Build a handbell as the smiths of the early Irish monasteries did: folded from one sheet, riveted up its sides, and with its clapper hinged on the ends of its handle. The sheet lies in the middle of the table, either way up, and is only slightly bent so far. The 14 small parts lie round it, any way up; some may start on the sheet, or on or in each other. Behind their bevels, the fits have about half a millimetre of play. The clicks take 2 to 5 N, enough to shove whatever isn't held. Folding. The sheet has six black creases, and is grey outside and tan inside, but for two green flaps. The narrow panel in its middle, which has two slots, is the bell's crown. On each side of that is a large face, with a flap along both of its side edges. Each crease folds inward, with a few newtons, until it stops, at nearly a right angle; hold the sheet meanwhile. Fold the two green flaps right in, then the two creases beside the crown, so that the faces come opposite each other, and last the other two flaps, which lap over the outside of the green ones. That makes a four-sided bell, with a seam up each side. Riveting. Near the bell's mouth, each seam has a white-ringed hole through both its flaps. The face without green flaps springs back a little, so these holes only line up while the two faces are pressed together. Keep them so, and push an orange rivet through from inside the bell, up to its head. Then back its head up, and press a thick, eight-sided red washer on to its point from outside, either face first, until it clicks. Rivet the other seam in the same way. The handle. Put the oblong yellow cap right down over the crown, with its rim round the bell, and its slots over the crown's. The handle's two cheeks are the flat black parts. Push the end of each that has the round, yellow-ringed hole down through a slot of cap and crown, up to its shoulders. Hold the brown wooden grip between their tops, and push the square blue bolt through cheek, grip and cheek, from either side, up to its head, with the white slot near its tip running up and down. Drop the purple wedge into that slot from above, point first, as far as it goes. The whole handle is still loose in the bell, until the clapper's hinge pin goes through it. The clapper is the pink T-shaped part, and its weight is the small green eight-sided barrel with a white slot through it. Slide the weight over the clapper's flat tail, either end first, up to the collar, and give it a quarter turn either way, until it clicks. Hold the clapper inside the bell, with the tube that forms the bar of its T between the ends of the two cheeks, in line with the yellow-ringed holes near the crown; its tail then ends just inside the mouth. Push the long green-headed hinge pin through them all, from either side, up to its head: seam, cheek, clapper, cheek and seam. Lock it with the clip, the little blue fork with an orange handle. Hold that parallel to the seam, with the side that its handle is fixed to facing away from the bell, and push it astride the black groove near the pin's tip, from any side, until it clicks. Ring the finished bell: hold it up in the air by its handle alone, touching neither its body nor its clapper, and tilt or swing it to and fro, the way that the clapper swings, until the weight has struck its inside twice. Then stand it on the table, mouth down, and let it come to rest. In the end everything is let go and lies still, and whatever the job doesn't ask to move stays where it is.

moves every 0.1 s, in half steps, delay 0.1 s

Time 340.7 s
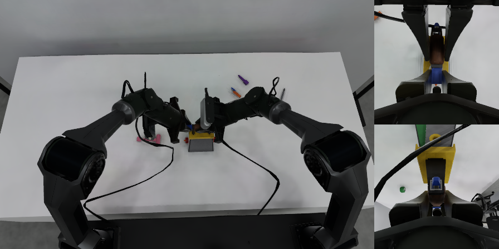C568 R504704330427568500501502400022 L499703330548588500505498400015

L518488497
L518490497
L517490499
L516490498
L514490497
L513492499
L511492498
L509492497
L509492497
L508492498
L508492498
L508492498
L508492498
L508492498
L509494497
L509492497
L508492498
R497500498498500499490 L504496498
L498498499500500500490
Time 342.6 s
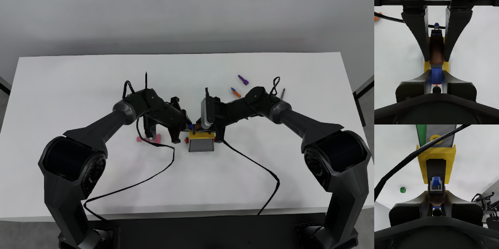C568 R504704330427568501501502400021 L500703330548588501505498400015

R496500500500500500514
R496500500500500500512
R498500499500500500507
R510504506 L483500508
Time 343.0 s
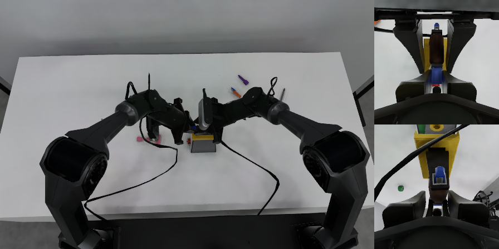C568 R502704328427568499503502400032 L503703329550587500504497400015

R513506509 L479502510
R513504509 L479502510
R510504506 L484500506
R508504503 L491500503
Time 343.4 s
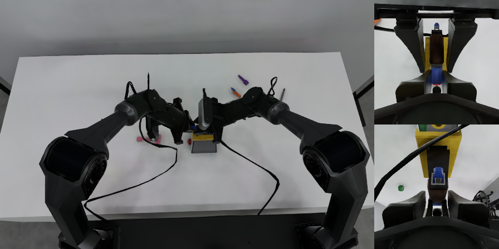C568 R502703329427568500502502400032 L502703329549587500504498400015

R516494501 L494500501500502500514
R525482502 L497498501500500500511
R532474499 L498498499500502500507
R533468497
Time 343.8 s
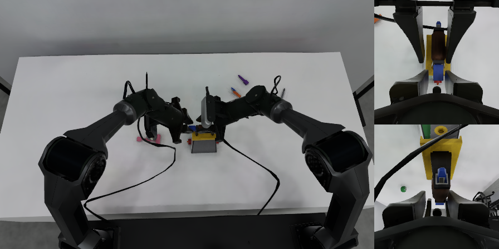C568 R505703330427568501501502400032 L501703330549587501505498400025

R534460517500508500496 L494488498
R536454537500518500500 L487476499
R526462533500516500500 L488478500
R528458542502518501500 L488480500
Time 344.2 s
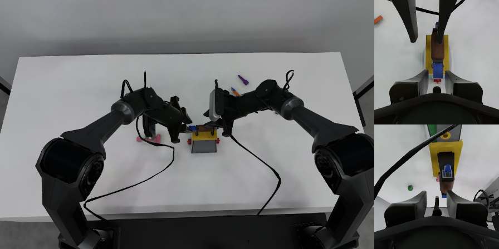C568 R510697334427568505495501400029 L500701330549587500504498400025

R532452547502520501500 L489482498
R540446556502526501500 L488480497
R531456541502518501500 L491484499
R532460542503520502500 L495492485500502504500
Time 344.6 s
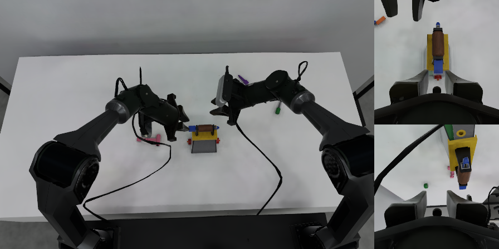C568 R516691342428568514482501402029 L498697330549587500503498400025

R536460547503522502500 L498498470502506508500
R546456558502528504500 L498502456502510511500
R535464546503522502500 L502508461499510509500
R536476552505522503500 L497510453500512512500
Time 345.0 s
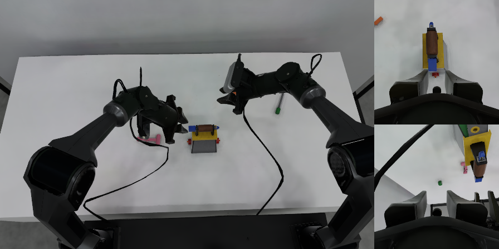C568 R522686350429567523470500405029 L497695326546589500500500400025

R539486561507524504500 L492510442502514516500
R548490574506530506500 L489510429503518518500
R552510578504532505500 L486514429505520518500
R548524576503530507500 L483518434507520519500
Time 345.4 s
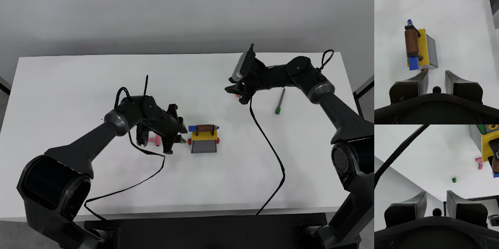C568 R529684359431565532458501409029 L496695317539592498490502400025

R547534575504528505500 L480522435507520519500
R530522553504520505500 L487518458506512513500
R531528548505518503500 L487524461507512512500
R534536550506518502500 L485532457509516513500
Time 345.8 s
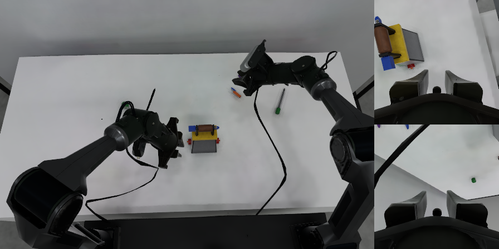C568 R536690369435564541446499416029 L493697308530595497479503402025

R541548558506520502500 L480540447510520514500
R533534545506516499500 L485532460508514510500
R533538540506516499500 L484536461508516510500
R536542540504516498500 L483542460508518510500
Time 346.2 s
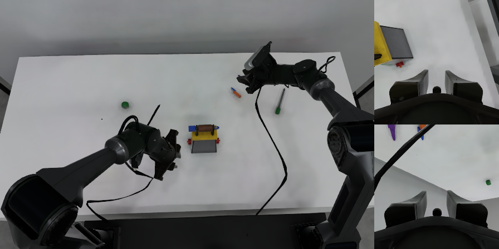C568 R541698375439563547438499422029 L490702300524597499471506405025

R543554544504518498500 L478550450510522511500
R534540536504514498500 L483538463507518507500
R538542534502516497500 L482536465507518507500
R539546535503516495500 L480538461509520508500
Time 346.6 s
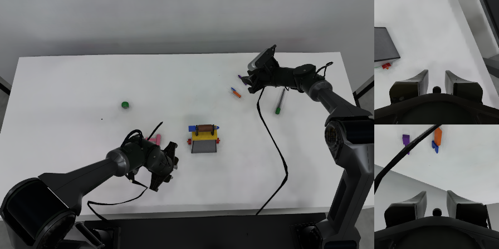C568 R547707380443564552431499427029 L487708293519598500462507408025

R544558538502518497500 L475544453509524508500
R534542529502514497500 L479534465507518507500
R532546528502514497500 L485526471507516504500
R528546527503512495500 L487522475505514503500
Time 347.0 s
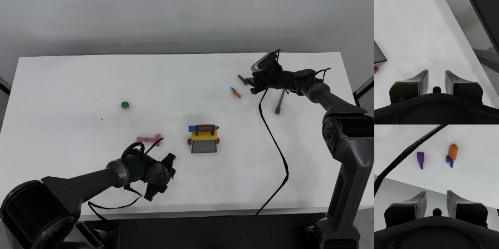C568 R554717385449565556425499434029 L483713287515599502451509413025

R528548527502512494500 L486522474505514503500
R527544525502510494500 L486520477503514502500
R520528520502508497500 L492516483503510502500
R510520518504504498500 L495510490502506501500
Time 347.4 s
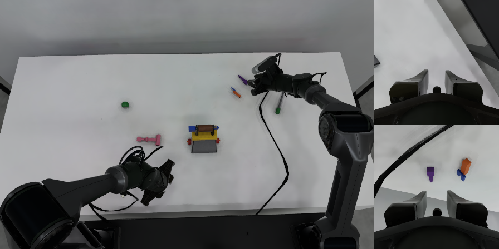C568 R557724387453567558422499437029 L481716284514599503447509416025

R501516517 L497508493
R496516517 L497508493
R495516516 L497506493
R496514514 L497506493
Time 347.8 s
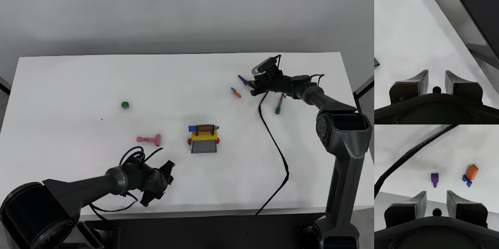C568 R557728389454567559421499439029 L481716283513599503446510417025

R494512513 L499506494
R492512512 L499504497
R492510512
R492506509
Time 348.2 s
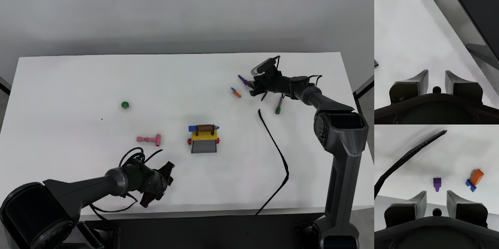C568 R558731390454567559421499439029 L481716283514599503445510417025

R491500506
R491496506
R491494506
R494496506
R494496506
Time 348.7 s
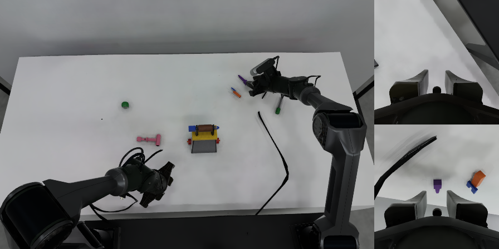C568 R557732391454566559421499439029 L481716283514599503445510417025

R495498504
R496498502
hold
hold
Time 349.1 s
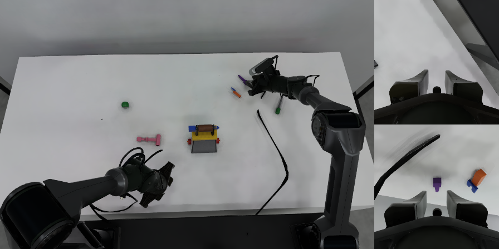C568 R556731391455566560421501439029 L481717283513599503445510417025

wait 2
R496520507
R490538515498500499500
R488544516
R487540513
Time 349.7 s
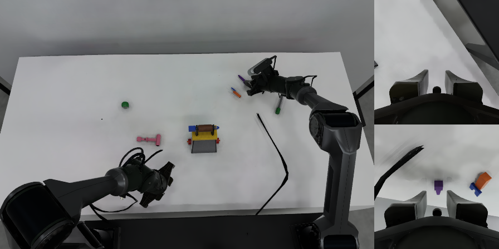C568 R556735393455566560421501439029 L481717283513599503445510417025

R489528510
R493518507
R498510503
R499504502
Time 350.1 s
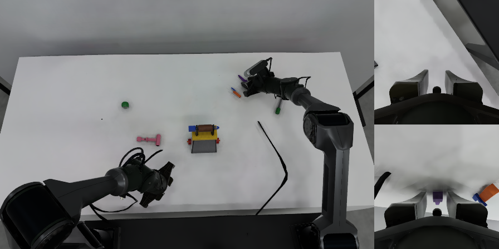C568 R554739395455567559421501439029 L481717283513599503445510417025

hold
hold
R501502498498500499471
R499504497498500499471
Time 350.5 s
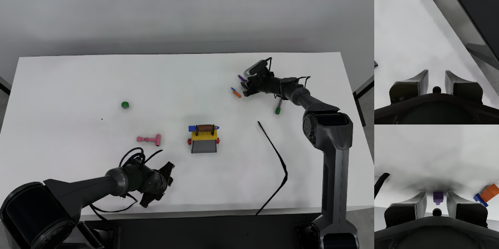C568 R554739395455567559421501439021 L481717283513599503445510417025

R499502497500500500486
R499502497500500500487
R499502497500500500487
R499502497500500500487
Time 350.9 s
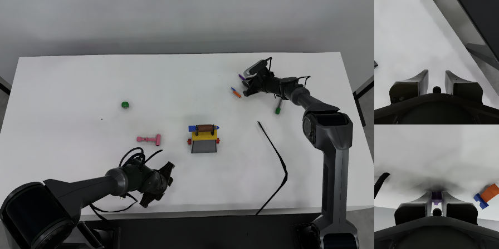C568 R554739395455567560421501439013 L481717283513599503445510417025

hold
hold
hold
hold
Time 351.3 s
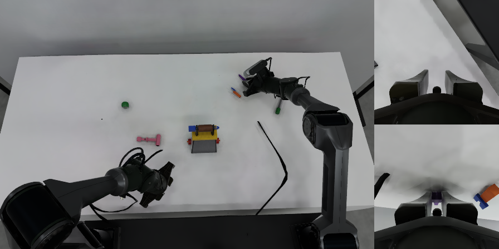C568 R554739395455566560421501439013 L481717283513599503445510417025

R499480497
R500456496
R492430495501496498490
R483406496504490498490
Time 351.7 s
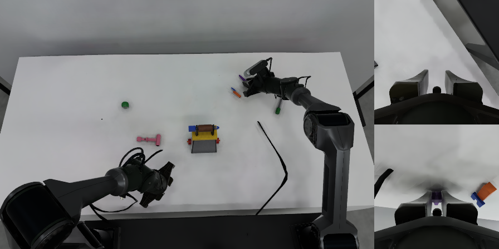C568 R554736394456568559421502439013 L481717283513599503445510417025

R458400480505476492490
R434406462505464489490
R423418446504456483490
R421428438505454482490
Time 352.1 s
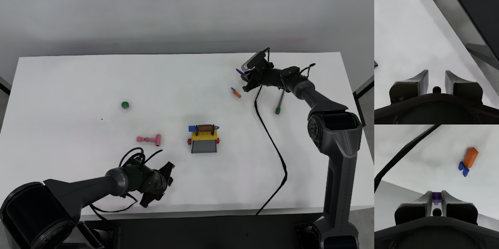C568 R547723391452568555430508429013 L481717283513599503445510417025

R431436434503456481490
R439440432504456479490
R449444432504458479490
R454448430505460477490
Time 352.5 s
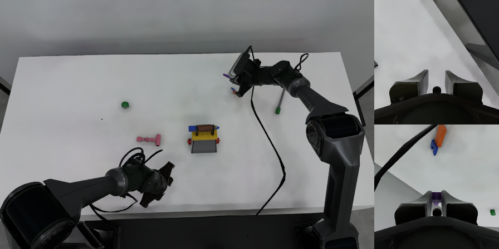C568 R535713380447572544452517414013 L481717283513599503445510417025

R470462450503472485490
R476464449502472482490
R476460442504468479490
R485468457504476483490
